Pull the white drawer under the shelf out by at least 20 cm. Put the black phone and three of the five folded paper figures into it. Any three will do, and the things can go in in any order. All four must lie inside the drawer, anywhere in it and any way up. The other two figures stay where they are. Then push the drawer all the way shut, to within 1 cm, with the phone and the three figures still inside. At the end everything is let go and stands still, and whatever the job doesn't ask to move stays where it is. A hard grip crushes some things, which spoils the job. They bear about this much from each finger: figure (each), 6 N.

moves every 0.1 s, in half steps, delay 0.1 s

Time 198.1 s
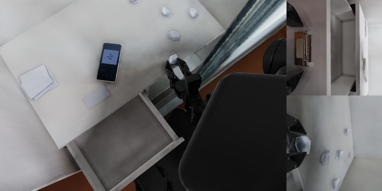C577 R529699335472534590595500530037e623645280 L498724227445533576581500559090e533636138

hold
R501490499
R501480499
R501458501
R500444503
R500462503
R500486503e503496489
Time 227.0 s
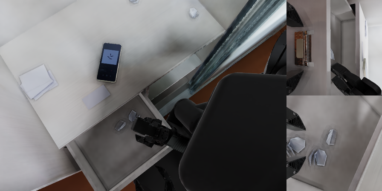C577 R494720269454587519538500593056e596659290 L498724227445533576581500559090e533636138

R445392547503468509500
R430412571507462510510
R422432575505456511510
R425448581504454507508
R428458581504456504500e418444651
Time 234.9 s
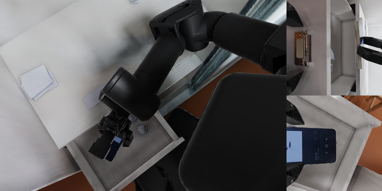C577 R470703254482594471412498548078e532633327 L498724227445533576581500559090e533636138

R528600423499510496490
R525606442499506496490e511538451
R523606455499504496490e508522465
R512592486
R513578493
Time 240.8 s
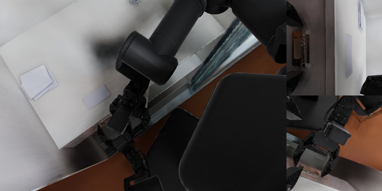C577 R482694271483593466411500546095e544615347 L459724281445533576581500559091e519657164

L536490451
L535484452
L530478459
L519478473
L514486483
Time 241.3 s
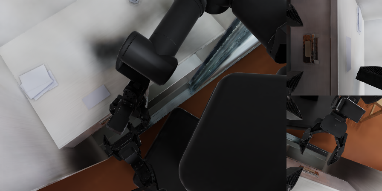C577 R482694271483593466411500546095e544615347 L467720271445533576581500559091e522652155

L504492493
hold
hold
hold
hold
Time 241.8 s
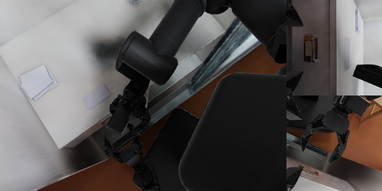C577 R482694271483593466411500546095e544615347 L468719270445533577581500559091e523651153

hold
hold
hold
hold
hold
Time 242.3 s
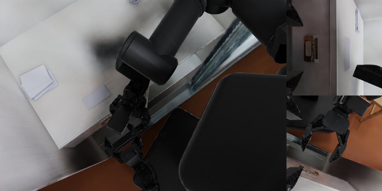C577 R482694271483593466411500546095e544615347 L468719270445533576581500559091e523651153

hold
hold
hold
hold
hold
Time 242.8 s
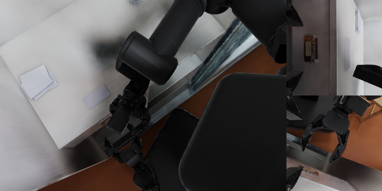C577 R482694271483593466411500546095e544615347 L468719270445533576581500559091e523651153

done
